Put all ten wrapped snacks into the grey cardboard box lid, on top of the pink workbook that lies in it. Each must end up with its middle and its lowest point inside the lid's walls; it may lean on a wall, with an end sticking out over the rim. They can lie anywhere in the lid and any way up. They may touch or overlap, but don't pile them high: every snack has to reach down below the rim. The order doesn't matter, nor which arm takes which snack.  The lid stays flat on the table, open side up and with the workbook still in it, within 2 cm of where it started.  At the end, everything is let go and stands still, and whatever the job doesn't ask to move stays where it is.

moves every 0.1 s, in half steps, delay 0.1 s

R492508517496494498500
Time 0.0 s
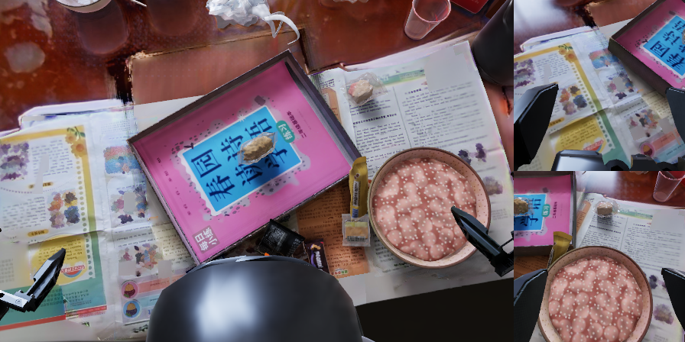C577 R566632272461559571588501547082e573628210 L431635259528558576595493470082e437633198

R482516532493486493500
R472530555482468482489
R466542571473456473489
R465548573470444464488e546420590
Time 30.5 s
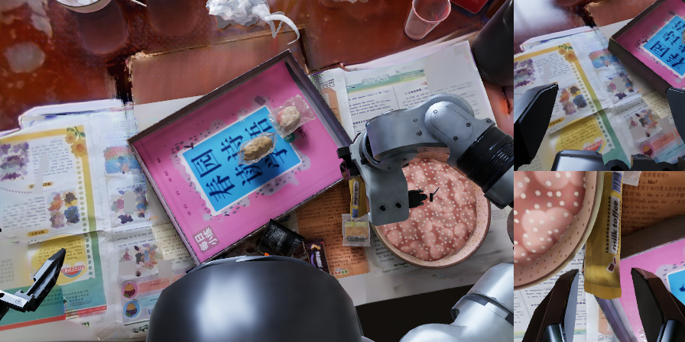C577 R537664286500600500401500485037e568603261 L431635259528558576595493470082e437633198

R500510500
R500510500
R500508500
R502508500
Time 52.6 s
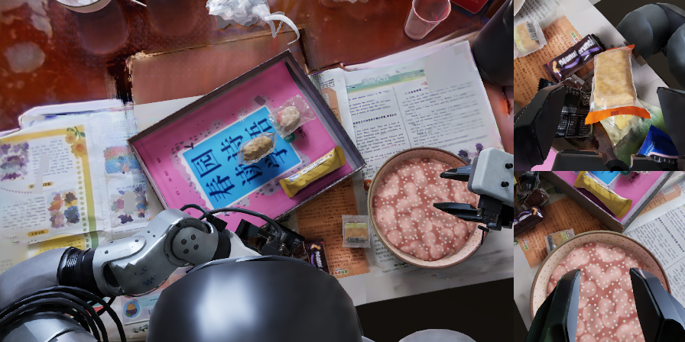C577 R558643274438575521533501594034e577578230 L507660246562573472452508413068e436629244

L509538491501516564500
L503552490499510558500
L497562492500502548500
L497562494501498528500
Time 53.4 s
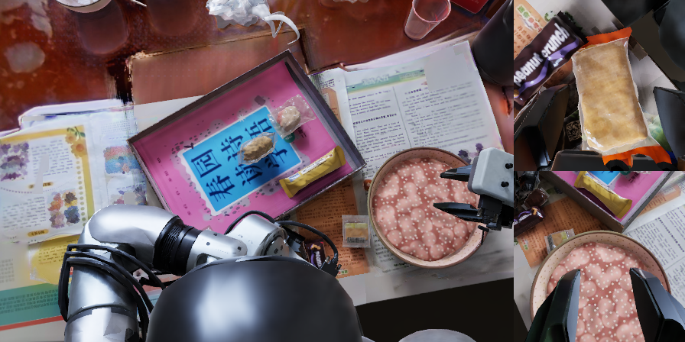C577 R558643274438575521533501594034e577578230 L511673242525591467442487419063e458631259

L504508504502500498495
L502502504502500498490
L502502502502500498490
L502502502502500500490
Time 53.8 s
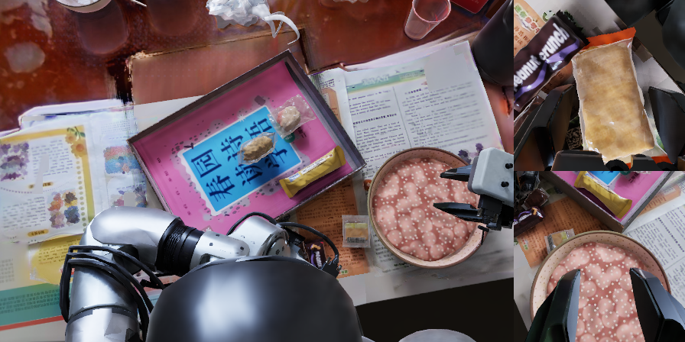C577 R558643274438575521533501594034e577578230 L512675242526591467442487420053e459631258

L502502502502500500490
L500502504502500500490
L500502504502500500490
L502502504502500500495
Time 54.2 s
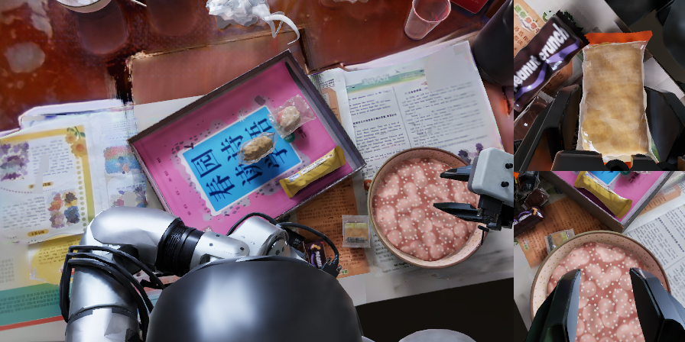C577 R558643274438575521533501594034e577578230 L512675242526591467442487420046e459631258

L502500504502500500495
L502502504502500500495
L502502504502498500505
L502502504
L502502504
L500500504
L500500504
L500502504
L502502504
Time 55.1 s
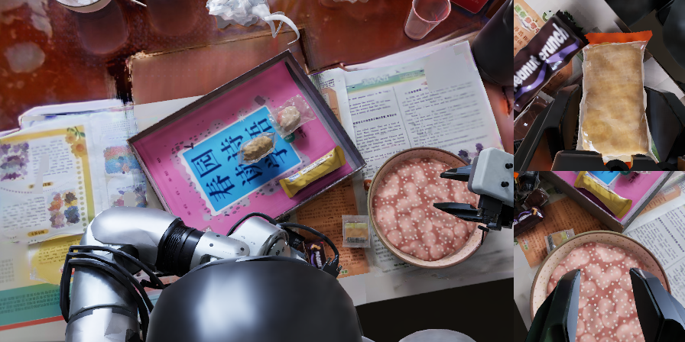C577 R558643274438575521533501594034e577578230 L512675242525591467442487420046e459631259

L502500504
L502502504
L502502504
L502502504
L502502504
L500502504
L500502504
L502500504
hold
L502502504
L502502504
L502502504
L502502504
L502502504
L502502504
L502474504
L500448504
L494410515499500494500
L485390526493502491500
L468416565488500483500
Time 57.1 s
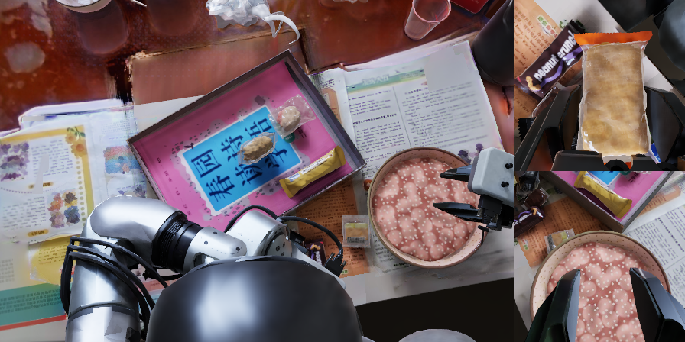C577 R558643274438575521533501594034e577578230 L511665244527591469442489419046e458627261

L455452595483500476500
L450480617479502469500
L454488622482508464500
L456510618486506468500
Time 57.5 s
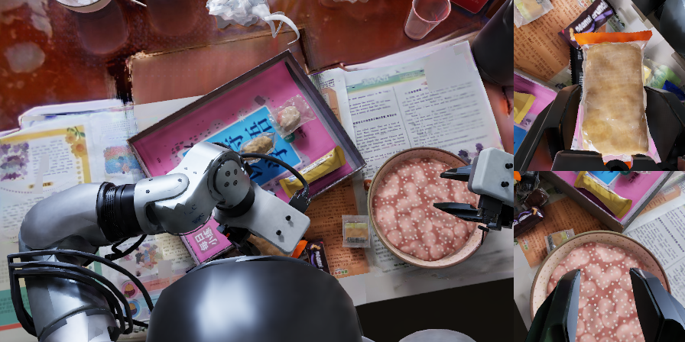C577 R558643274438575521533501594034e577578230 L503657261538583460442488419046e446621260

L453530613489502475500e519502510
L467554575496500485500e527506513
L480568538499500494500
L493556511
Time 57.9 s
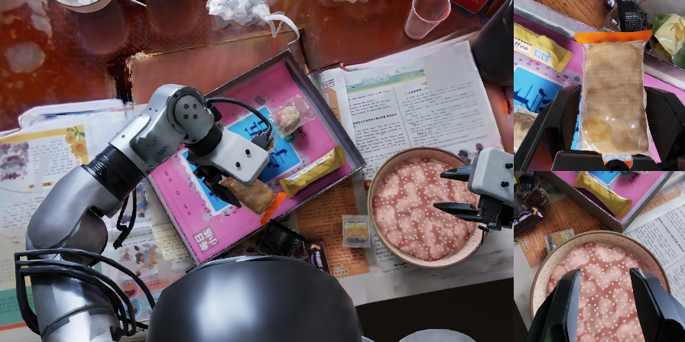C577 R558643274438575521533501594034e577578230 L496664277547575454439490421046e447622260

L495540507
L493520507504498500515
L497508506502498500515
L497498506502498500510e497482508
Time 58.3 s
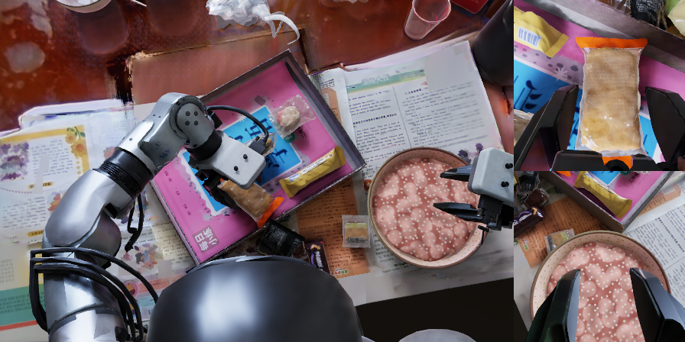C577 R558643274438575521533501594034e577578230 L496671277548574453439490422055e450625260

L497494506e497478510
L493470511
L488450517
L467426490510512501506
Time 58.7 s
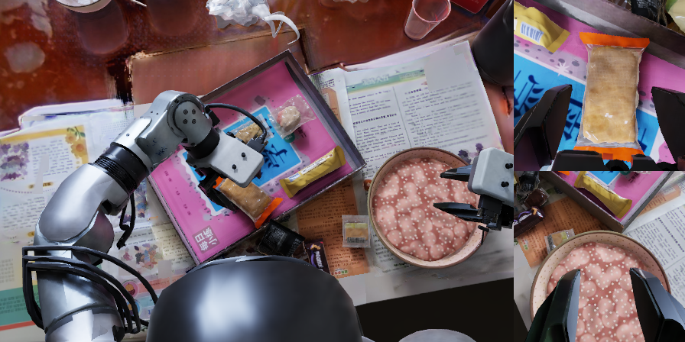C577 R558643274438575521533501594034e577578230 L494669278547575454439490421060e447621260

L455412457522524505506
L458436409534542504514
L474468378540552503512e422442443
L476494372540550499511e435454436
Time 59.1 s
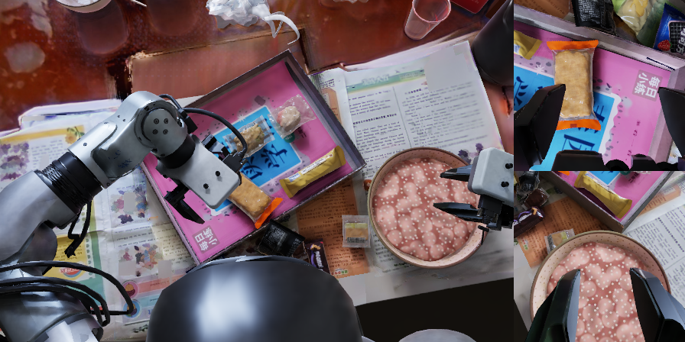C577 R558643274438575521533501594034e577578230 L485658270538583459429498430073e436612255

L476502376534546498506
L485504406523532495500
L491502435515522496500
L498500468506510497500
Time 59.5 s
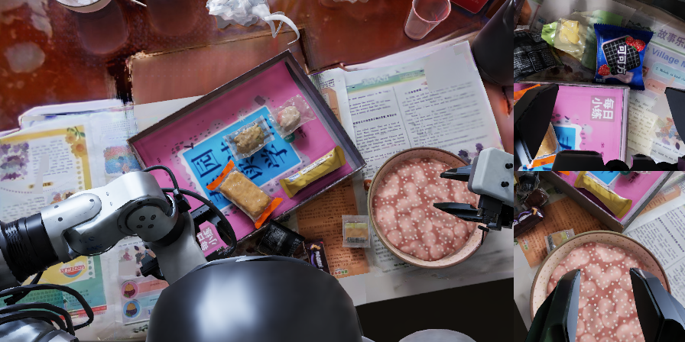C577 R558643274438575521533501594034e577578230 L480658251529590468414509449081e426606245

L498500486
hold
hold
hold
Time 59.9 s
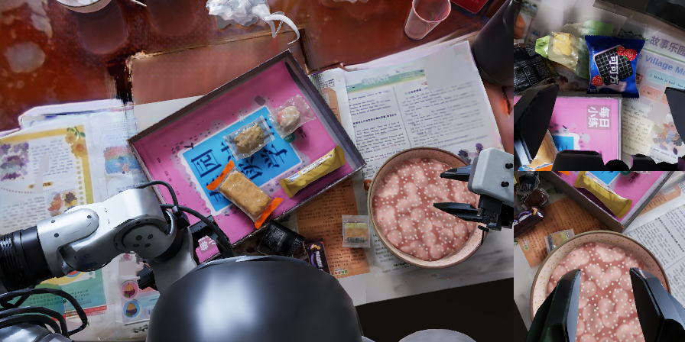C577 R558643274438575521533501594034e577578230 L480658248529590469413512453081e425605243

hold
hold
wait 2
L502522498500496498495
L502546496501494494495
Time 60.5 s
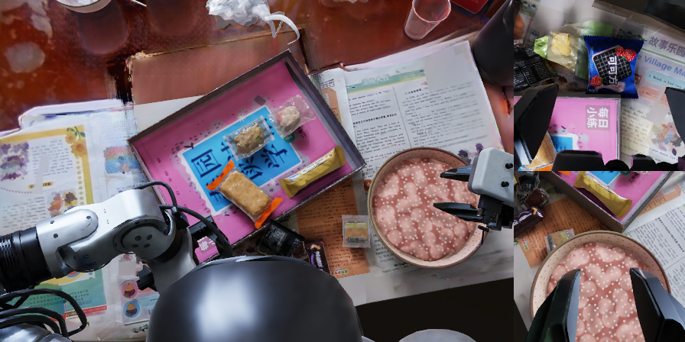C577 R558643274438575521533501594034e577578230 L480658247529590468413512452081e425606243

L507564493501496494500
L511568491503498494500
L513560491
L509552493
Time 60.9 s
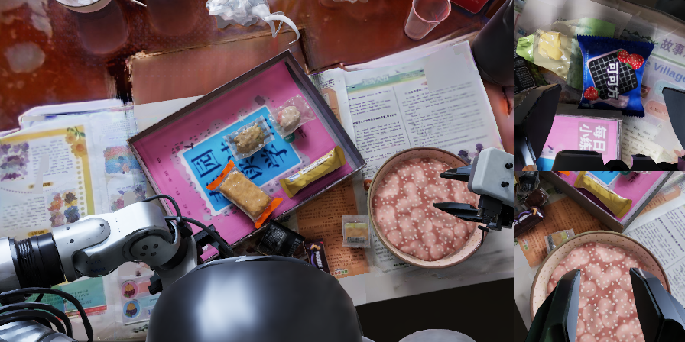C577 R558643274438575521533501594034e577578230 L482669245534589469415515450077e426611243

L506536497
L504526496
L502514498500498502495
L500506500500500500495
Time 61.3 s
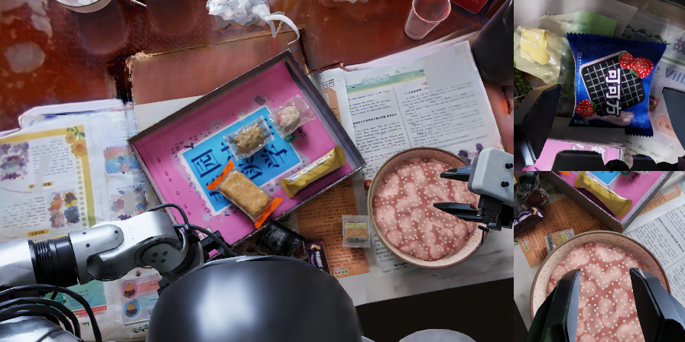C577 R558643274438575521533501594034e577578230 L483675244534589470415515449076e427615243

L500502500500500500490
L502500498500500500490
L500500498500500500490
L500500498500500500490
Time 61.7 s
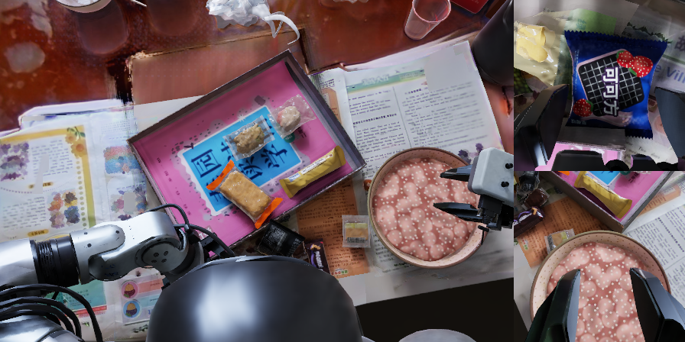C577 R558643274438575521533501594034e577578230 L483675245534589470415515449064e427615243

L502500498500502500490
L502500498500502500490
L500498498498502500495
L500498498498500500495
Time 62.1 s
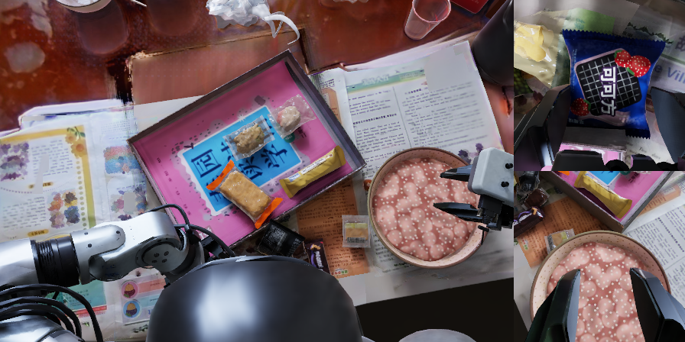C577 R558643274438575521533501594034e577578230 L483676245534589470415515449059e427615243

L500498498500500500495
L500500498500500500505
L500474498
L502448498
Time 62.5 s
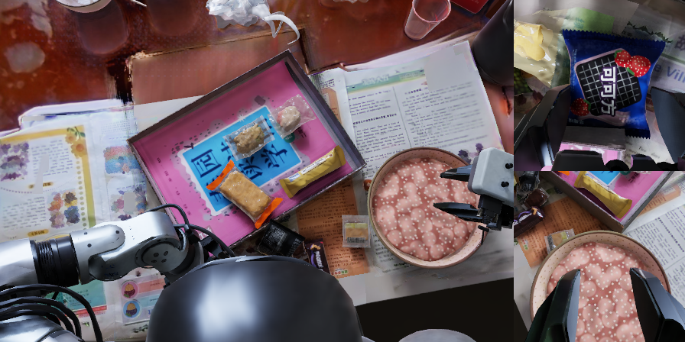C577 R558643274438575521533501594035e577578230 L483675245534589470415515449059e427614243

L501410512500496500500
L499390526502492500500
L486414567504484502500
L479450592504478504500
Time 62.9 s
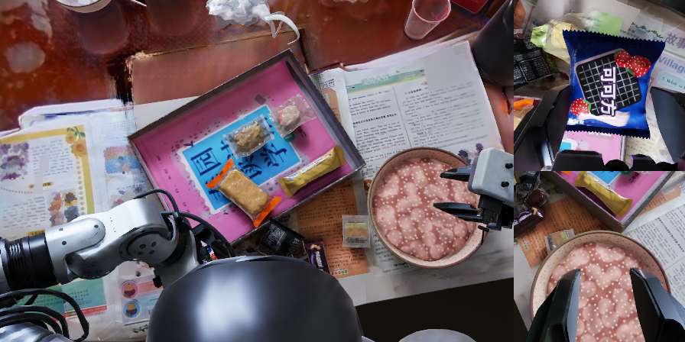C577 R558643274438575521533501594035e577578230 L481661249533591474417515447059e425607243

L470482619505468507500
L469494631509462509500e515518526
L466498635509462509500e522524535
L463498643511462511500
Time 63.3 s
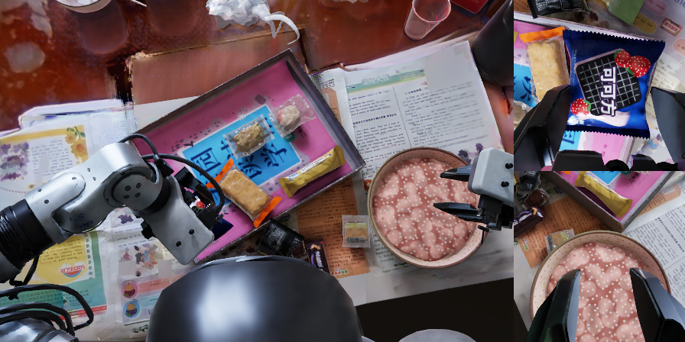C577 R558643274438575521533501594035e577578230 L477658268533593482427513433059e427606246

L460514636511468511500
L462532620509476509500
L471552577506486505500
L479562542504492502500
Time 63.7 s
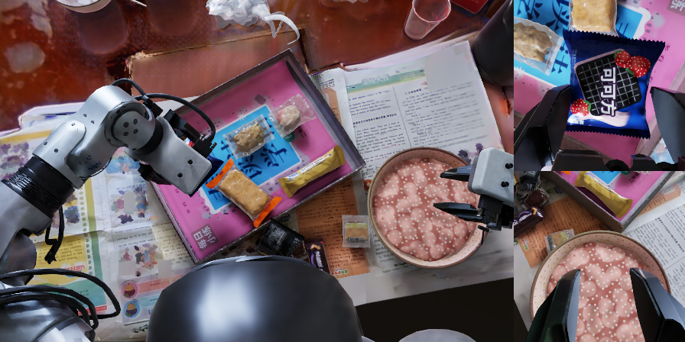C577 R558643274438575521533501594035e577578230 L472663289530595491438512423059e433611253

L490550517
L495534511
L499512510504500500515
L501502508504500500515
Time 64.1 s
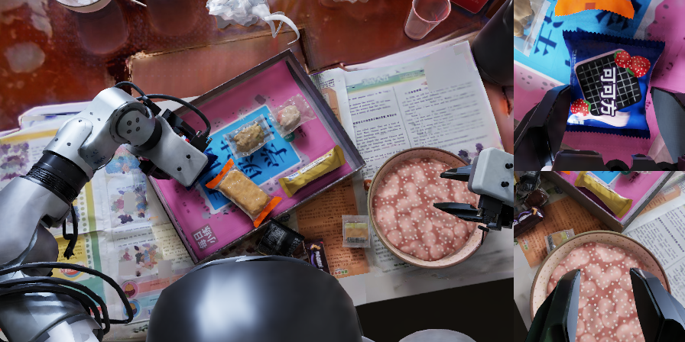C577 R558643274438575521533501594035e577578230 L470672291529595491440512421061e437616255

L501494508504500500510
L503490506
L499466508
L493442509
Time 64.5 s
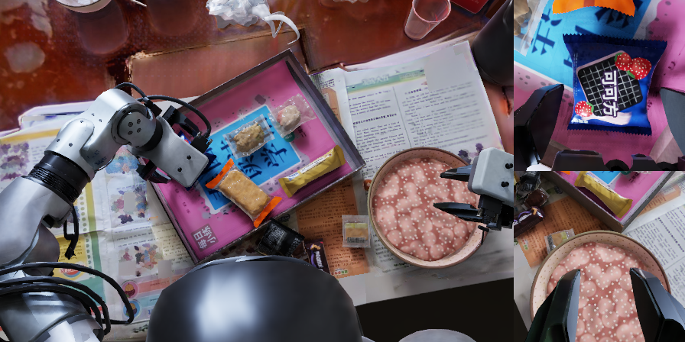C577 R558643274438575521533501594035e577578230 L470672292528596492439512422073e436615255

L526418487500506498500
L563406461500514498500
L605434430496532500495
L625468414496544504495
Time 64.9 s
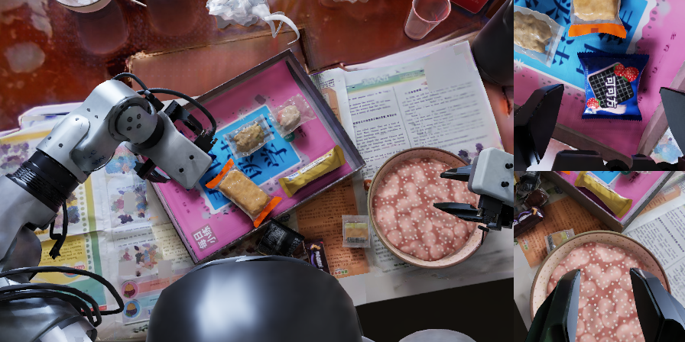C577 R558643274438575521533501594035e577578230 L474660288526596491434511425072e435611255

L632492406493554505490
L623498409497558510492
L618500415499558512490
L617500415500556514492
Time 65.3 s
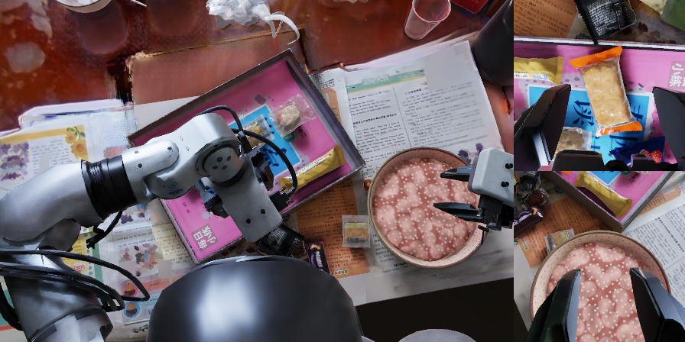C577 R558643274438575521533501594035e577578230 L498659271519596478412506452061e446612263

L605502424501544512495e623484534
L596502435503534510500e621478518
L566504453501518506500
L548502465500508504500
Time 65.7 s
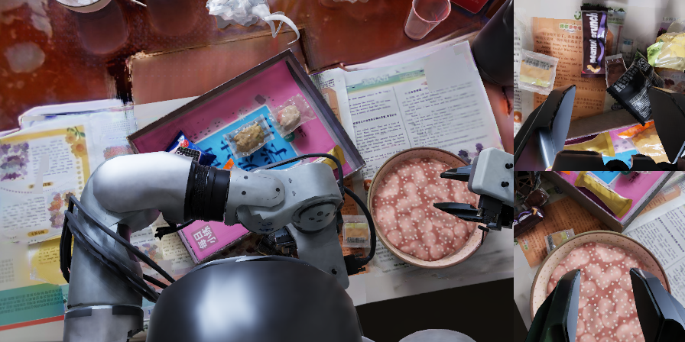C577 R558643274438575521533501594035e577578230 L518659256506597475402501481055e467611269

L523498491
L512496497e514484502
L504494502e504484502
L502494500
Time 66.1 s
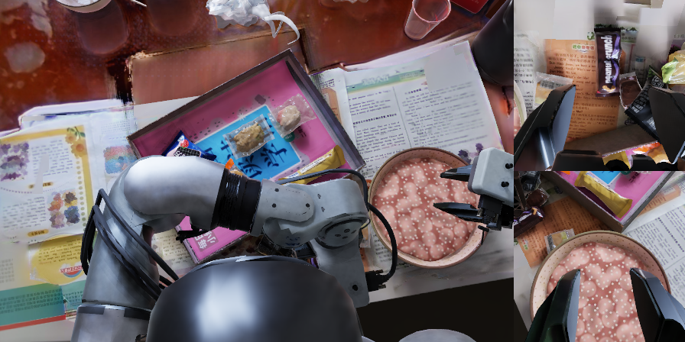C577 R558643274438575521533501594035e577578230 L522660254504597475402499482055e473610268

L504496498
L504494500
L504494500
L504494500
L504494500
L504494500
L504494500
L504494500
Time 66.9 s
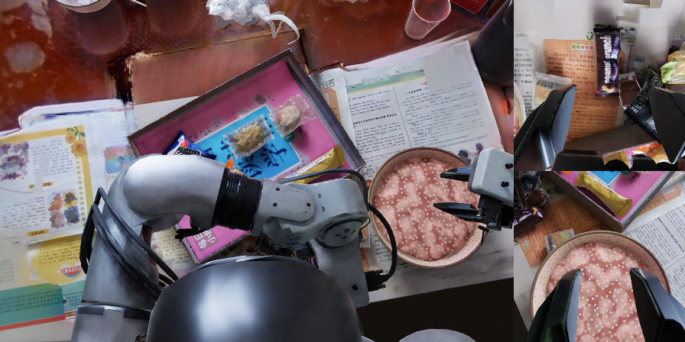C577 R558643274438575521533501594035e577578230 L521660254503597475402499482055e474609268

L504496500
L504498500
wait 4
L503520494506498501495
L503542488512496501495
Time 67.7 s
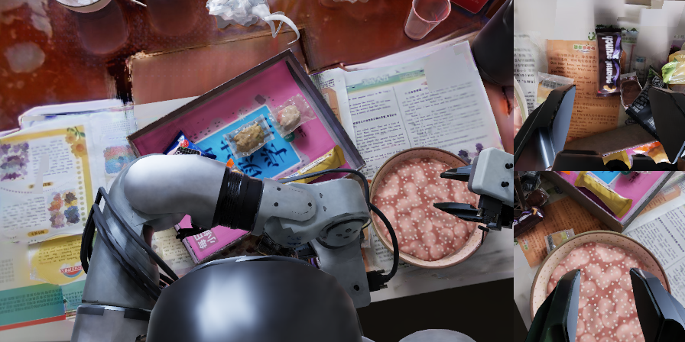C577 R558643274438575521533501594035e577578230 L522659254504597475402499482054e474609268

L501562488514494502493
L501570492514496502495
L498564496510498501500
L500558500508498503500
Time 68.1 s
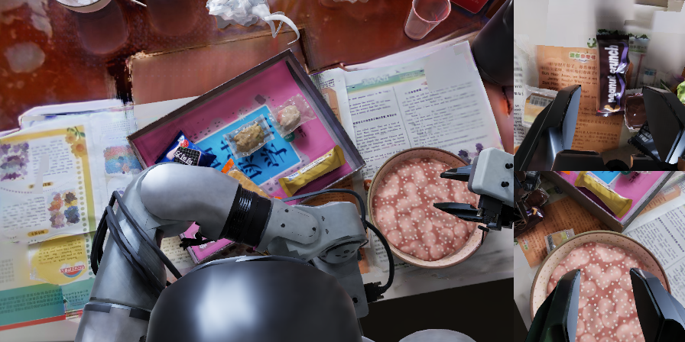C577 R558643274438575521533501594035e577578230 L523669251504598480402500479046e476613267

L498542502
L498530502
L498516502
L498510502
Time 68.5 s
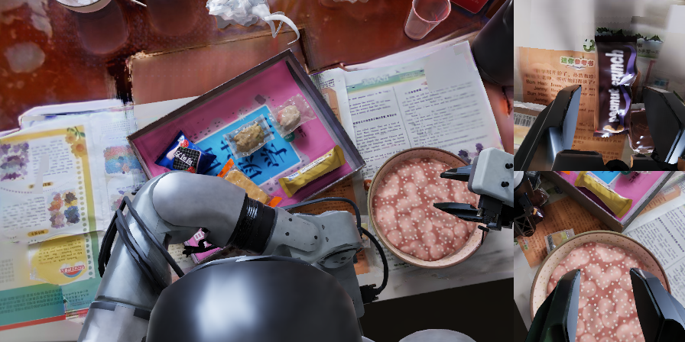C577 R558643274438575521533501594035e577578230 L523676251503598483403499478046e478617266

L500506500500502498495
L500504498500502498495
L500504498502502500490
L498504500502502500490
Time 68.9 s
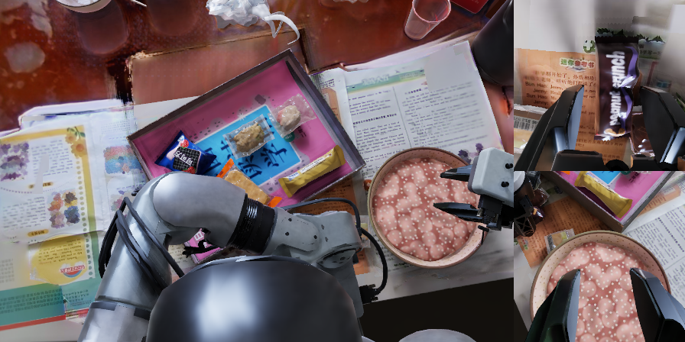C577 R558643274438575521533501594035e577578230 L523676250504598482402500478040e478617266

L498504502502500500490
L498502500502502500490
L498502500502502500490
L498502500502502500490
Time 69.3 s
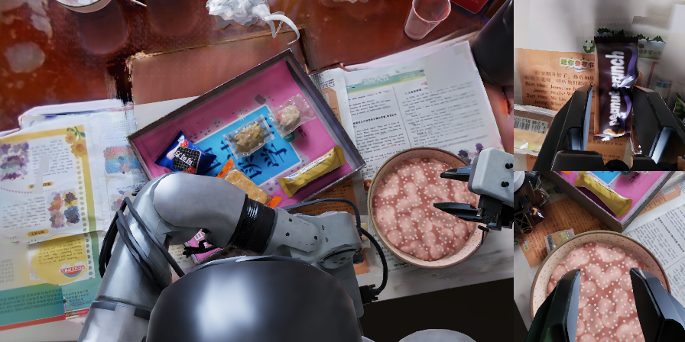C577 R558643274438575521533501594035e577578230 L523676250503598483402500478029e478617266

L498504500502502500495
L498502500502502500495
L498502500500500500495
L498502500500500500505
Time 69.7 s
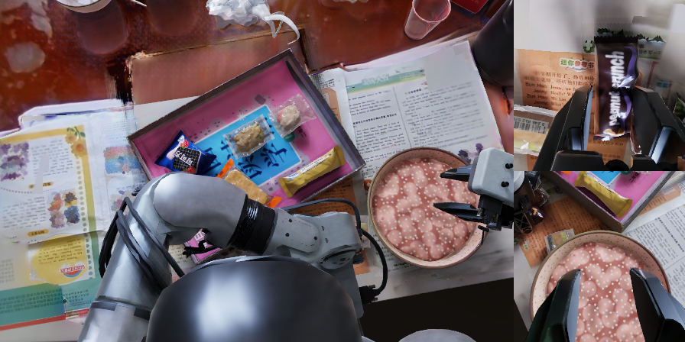C577 R558643274438575521533501594035e577578230 L523676250504598483402500479028e478617266

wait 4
L498478500
L498452500
L499414510498486500500
L498394514494474499500
L490416537492450497500
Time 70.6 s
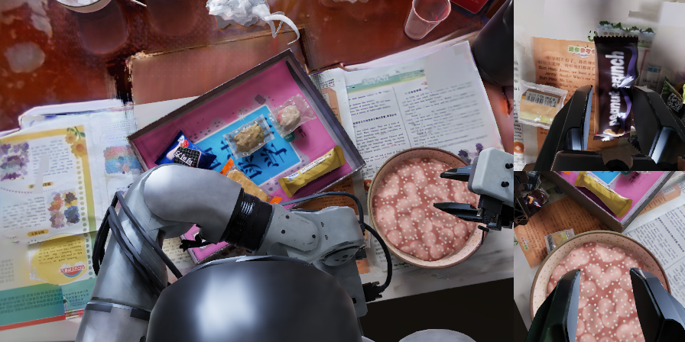C577 R558643274438575521533501594035e577578230 L522667253504599485403500475028e476613267

L483446556491434495500
L480476568491422495500
L482488566491420493500
L484494569491416493500
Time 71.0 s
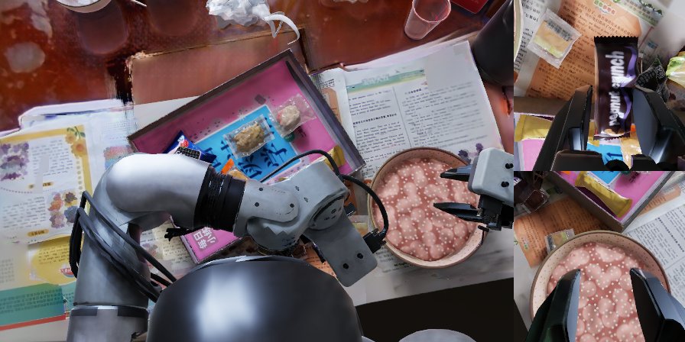C577 R558643274438575521533501594035e577578230 L519659262513598483420500439028e469610269

L484494571493416493500
L484494571495416491500
L482494572497416492500
L479496578499416490500
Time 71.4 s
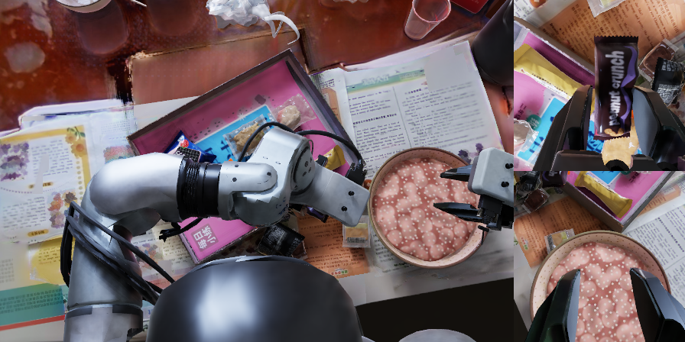C577 R558643274438575521533501594035e577578230 L516659274524596489460499408028e465614268

L478498584499418490500
L476514588499428492500
L473530592501438492500
L482548566504462496500
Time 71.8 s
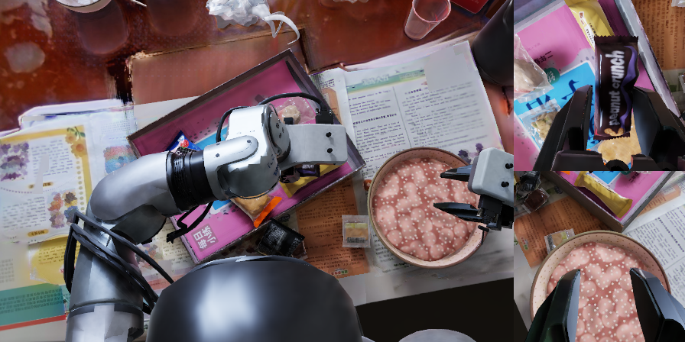C577 R558643274438575521533501594035e577578230 L512661288532595500506498400028e464619266

L492558537504484498500
L500548516
L501534510
L501516508504502500515
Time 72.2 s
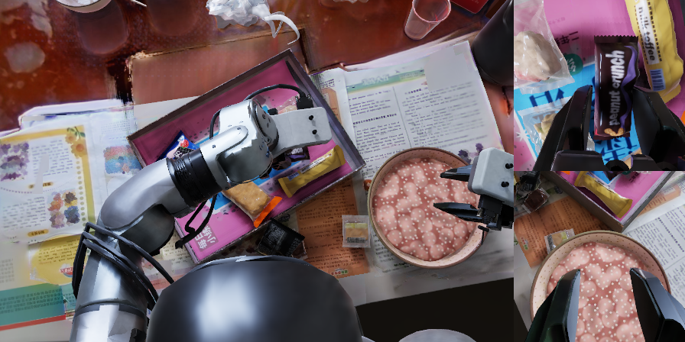C577 R558643274438575521533501594035e577578230 L510671294532595504519497402028e465624264

L504504504504502500515
L504496504504502500510
L504492502
L500470500
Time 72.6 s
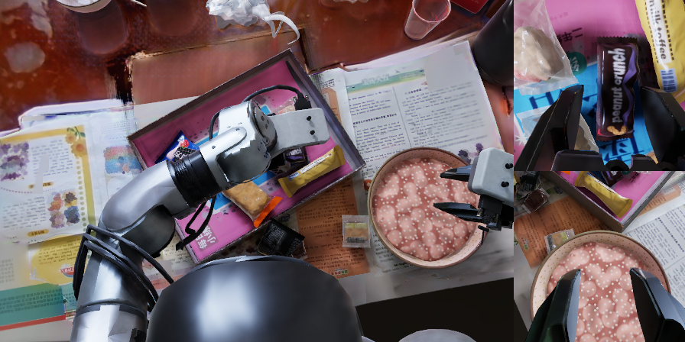C577 R558643274438575521533501594035e577578230 L510673294532595505519498402042e465624264

L496448500
L516422468503512490500
L538410432502520482500
L570438395501532472511
